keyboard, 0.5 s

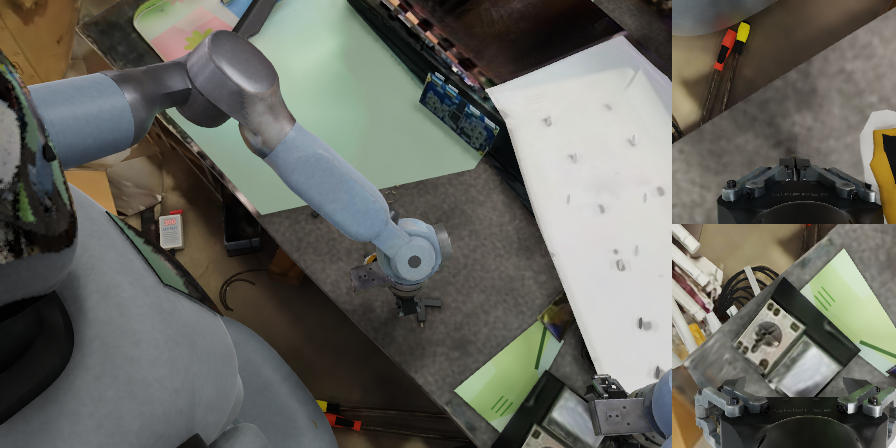R 398 959 82, 0 100 0, -4 0 100, 103. L 127 1090 321, 7 100 1, -22 0 98, 4. Camera 1100, 0 91 41, 100 0 0

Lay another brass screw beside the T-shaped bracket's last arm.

L> r6 z15
